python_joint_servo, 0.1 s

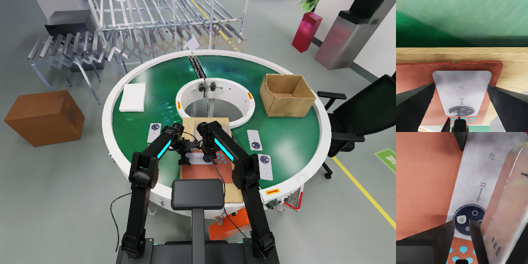R joints 27 134 123 -77 1 101, 413 -51 87, 0 0 -100, 96 26 0, 20. L joints -16 129 105 -57 27 71, 428 48 71, 1 -47 -88, 100 1 1, 73. Camera -104 27 922, 64 -2 -76, -1 -100 2
right.servo_j([0.476, 2.345, 2.138, -1.348, 0.017, 1.761])
right.gripper.move(0.020)
left.servo_j([-0.283, 2.254, 1.831, -0.996, 0.479, 1.239])
left.gripper.move(0.073)

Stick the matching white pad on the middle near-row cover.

right.gripper.move(0.003)
left.gripper.move(0.058)
